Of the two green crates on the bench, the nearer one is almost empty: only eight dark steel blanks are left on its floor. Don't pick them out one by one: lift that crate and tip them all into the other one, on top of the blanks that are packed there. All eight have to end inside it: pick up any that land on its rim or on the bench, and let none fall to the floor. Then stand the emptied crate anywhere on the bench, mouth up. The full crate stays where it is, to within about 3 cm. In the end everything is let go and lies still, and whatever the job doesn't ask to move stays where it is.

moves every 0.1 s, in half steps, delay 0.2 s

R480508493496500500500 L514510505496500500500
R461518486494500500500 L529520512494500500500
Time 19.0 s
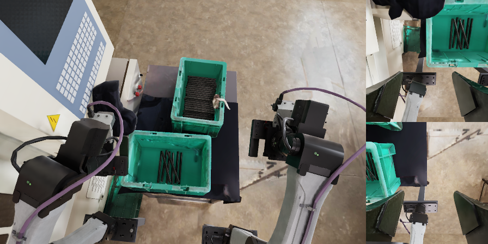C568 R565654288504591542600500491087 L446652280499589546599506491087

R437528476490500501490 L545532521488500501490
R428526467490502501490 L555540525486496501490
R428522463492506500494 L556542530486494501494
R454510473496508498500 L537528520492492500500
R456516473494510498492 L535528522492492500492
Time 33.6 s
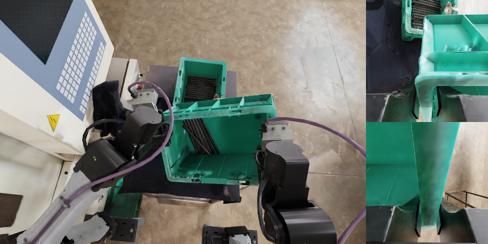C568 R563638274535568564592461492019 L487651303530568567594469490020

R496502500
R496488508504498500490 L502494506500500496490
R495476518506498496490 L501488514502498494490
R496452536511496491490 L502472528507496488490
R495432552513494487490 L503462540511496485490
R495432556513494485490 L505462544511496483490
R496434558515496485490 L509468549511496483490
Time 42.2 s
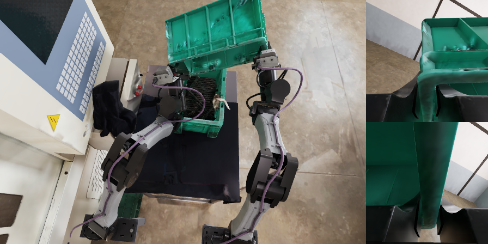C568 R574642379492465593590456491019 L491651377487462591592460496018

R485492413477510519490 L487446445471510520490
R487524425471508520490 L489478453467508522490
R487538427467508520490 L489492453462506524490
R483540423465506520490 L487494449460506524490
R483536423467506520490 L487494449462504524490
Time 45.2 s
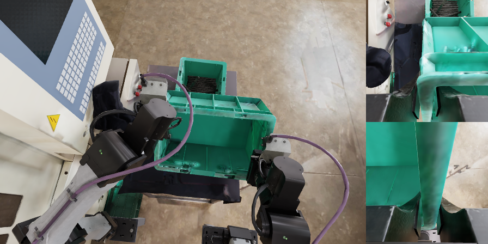C568 R557660277512567573599495487019 L482643308508567574599502487019

R477568448437494516490 L482598465441496518490
R477566456435496518490 L482600475441498516490
R478566467437496516490 L483600481443498516490
R480564469439496516490 L483600481445500515490
R482550471451498513490 L485576479457500513490
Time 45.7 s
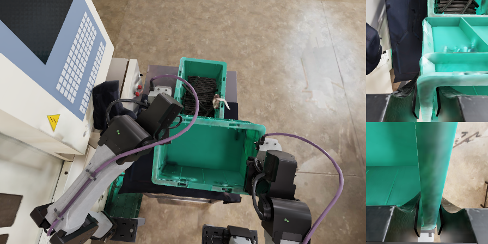C568 R556669269508587549599497489019 L481658304504587550599503487019

R482552469451498513490 L483580479457500513490
R482556467449500513490 L485586479457500513490
R482558467447500513490 L485586479457502513490
R480566465443500514490 L487594479455502513490
R480570465443502514490 L485598481455504513490
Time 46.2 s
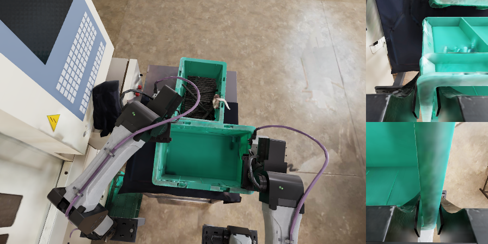C568 R555676268506596529600497490019 L480672304501596528599502488019

R480566465445502515490 L485590479457504513490
R480576463453502513490 L485592477465504514490
R480584463459504511490 L485592477473504512490
R480586463467504512490 L485586477481504513490
R482582471473502510490 L487576485487504511490
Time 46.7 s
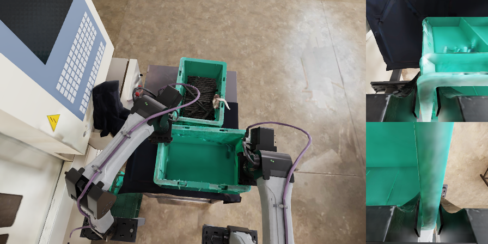C568 R555687268504600508600497492019 L480690303500600506599501488019

R484570475479502511490 L487562489493504512490
R484562475479502511490 L487552489493504510490
R484548473479502511490 L487538487493504510490
R482536473479504511490 L485526487493504512490
R482530471479504511536 L485518485493504512537
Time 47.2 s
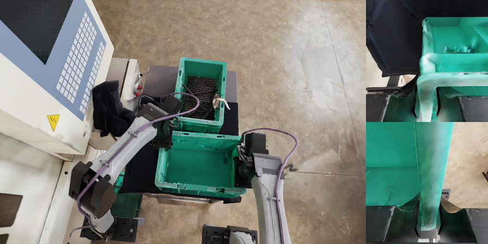C568 R555697267504600506600497492019 L480700303500600504599500488019

R482528469477504511536 L483518483491504511537
R480514465477502511530 L485504483493504512529
R481502445467504512500 L487488487493504512500
R482468439471504512500 L487454487499504510500
R482436439477504511500 L485420487505504510500
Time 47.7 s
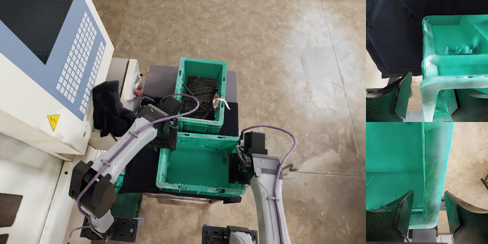C568 R555697272504599513600497492054 L480701303500600503599501487054

R480418431485504511500 L479398483517502509500
R481418419489504511500 L469386476527502510500
R482438411489502511500 L446382461533500510500
R484456409487502511500 L431382456537496510500
R485484413477502513500 L417408451527494512500
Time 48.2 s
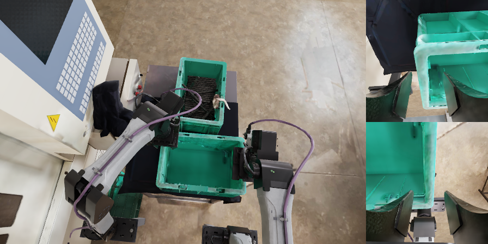C568 R555680275506595531600496492054 L481688302503599512599499484054

R487504419467502514500 L415446449515494515500
R489518427461502514500 L421478453503494518500
R486524431459500515500 L430492462499496520500
R486524433459500515500 L438494468499496518500
R486526435461500516500 L440492472501496516500
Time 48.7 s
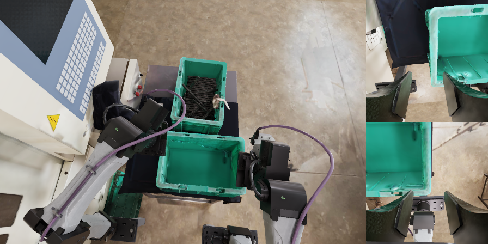C568 R556671270508591541599495491054 L473672294506596527599498484054

R484528435461500516500 L443490476501496516500
R482530437461500516500 L445490479501496516500
R482528437461502516500 L447494481501496516500
R482526439461502516500 L449496481501496516500
R482526439463502516500 L449494479501496516500
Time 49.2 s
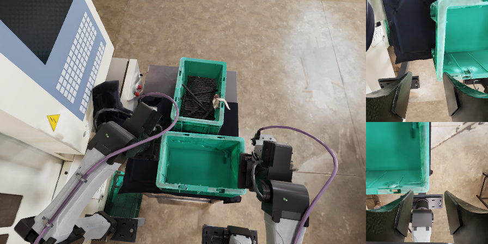C568 R557670269508591540599495491054 L469671290506596527599499485054

R484528439463502516500 L451494481501496514500
R484530439461502518500 L455496485501496514500
R482530439461502516500 L461498490501496516500
R480530441463500518500 L465500490499498516500
R480532441463500518500 L466500492499498516500
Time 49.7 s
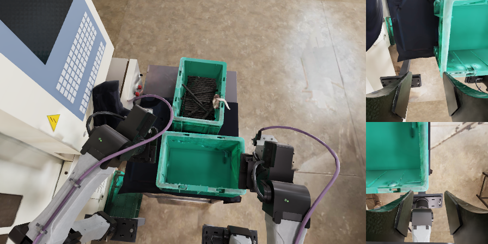C568 R557670269509591540599495491054 L466670288505596527599499485054

R480532443463500518500 L470500492499498512500
R479530445463500516500 L478498497501498508500
R481526451467500512500 L486498497
R485520455473500508500 L494498500
R490512461482500507500
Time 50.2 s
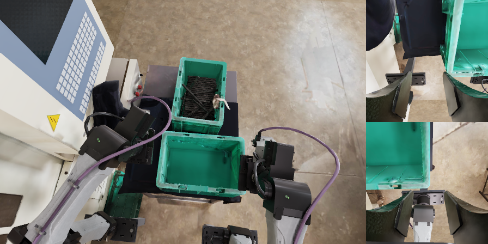C568 R556671267505594534600498491054 L463670287500596527599504486054

R494508470486500503500
R497506478490502501500
R499506486494502500500
R500504492
R500504496
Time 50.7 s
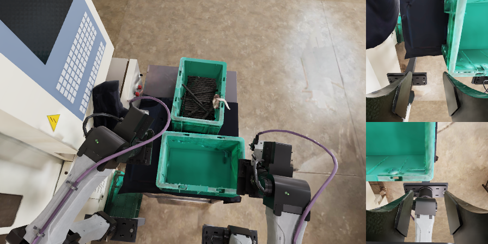C568 R555673262502596526600500491054 L462669287499596528599506486054

hold
hold
hold
hold
hold
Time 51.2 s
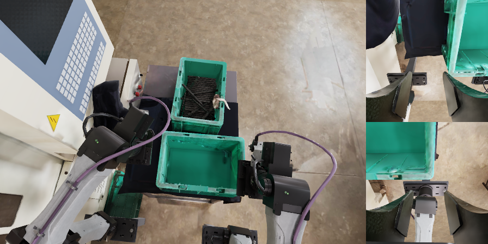C568 R554673262502597524600501491054 L462669287499596528599506486054

hold
hold
hold
hold
hold
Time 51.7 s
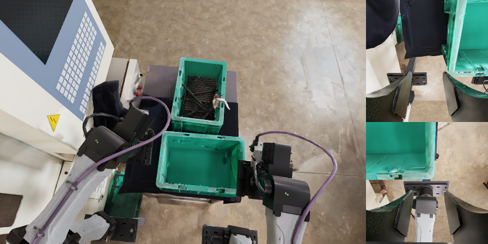C568 R554673261502597525600501490054 L462669287499596528599506486054

hold
hold
hold
hold
hold
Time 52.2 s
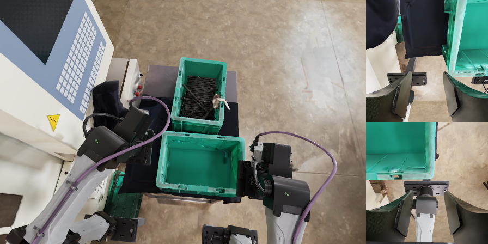C568 R554673261502597525600501490054 L462669287499596528599506486054

hold
hold
hold
hold
hold
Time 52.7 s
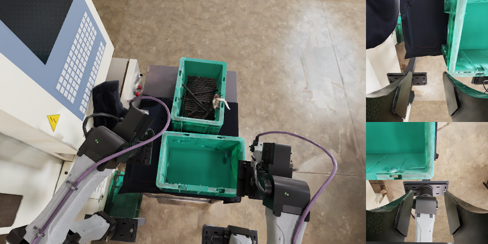C568 R555673261502597525600500490054 L462669287499596528599506486054

done
